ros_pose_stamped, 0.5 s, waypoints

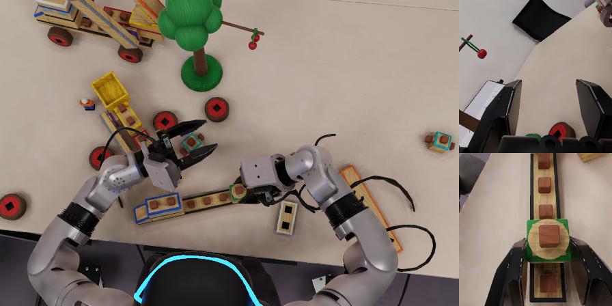R 243 -39 33, -26 71 -66, 95 31 -4, 31. L 318 32 139, 50 -87 -1, -62 -35 -70, 48. Camera 75 -31 917, 27 2 -96, 9 -100 0
right_pose: {position: {x: 0.2426, y: -0.0390, z: 0.0332}, orientation: {x: -0.542, y: -0.731, z: -0.226, w: 0.346}}
right_gripper: {position: 0.0312}
left_pose: {position: {x: 0.3177, y: 0.0319, z: 0.1391}, orientation: {x: 0.432, y: -0.564, z: 0.698, w: 0.095}}
left_gripper: {position: 0.0481}

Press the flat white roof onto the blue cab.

right_pose: {position: {x: 0.2429, y: -0.0403, z: 0.0333}, orientation: {x: -0.547, y: -0.729, z: -0.226, w: 0.345}}
right_gripper: {position: 0.0489}
left_pose: {position: {x: 0.3178, y: 0.0321, z: 0.1390}, orientation: {x: 0.433, y: -0.564, z: 0.697, w: 0.095}}
left_gripper: {position: 0.0488}
